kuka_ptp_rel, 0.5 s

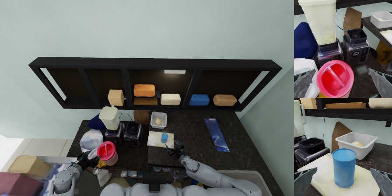R joints 4 -2 -51 -131 62 -20 -21, 389 -165 975, 84 47 -26, 49 -87 0, 82. L joints -3 56 4 -127 -63 24 -43, 256 414 1070, 78 -27 -56, -35 -94 -3, 83. Camera -43 34 2000, 68 1 -73, 1 -100 0

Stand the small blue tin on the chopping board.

END
